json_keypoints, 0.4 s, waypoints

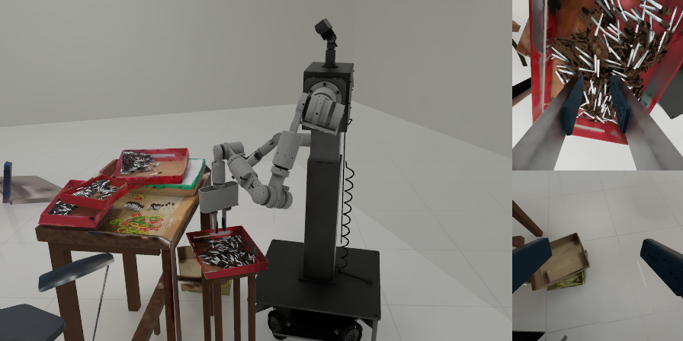R 520 -415 54, 73 1 -68, 1 -100 0, 94. L 368 375 120, 1 0 -100, -67 -74 0, 28. Base. Camera -152 1957 970, 22 -91 -34, -97 -23 0
{"right": {"points": [432.0, -416.0, 135.5, 519.3, -358.2, 53.8, 520.7, -472.2, 54.1]}, "left": {"points": [366.8, 375.5, 240.2, 351.5, 357.6, 120.2, 383.5, 392.9, 120.3]}, "base": [0.0, 0.0, 0.000]}

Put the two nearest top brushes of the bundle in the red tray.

{"done": true}
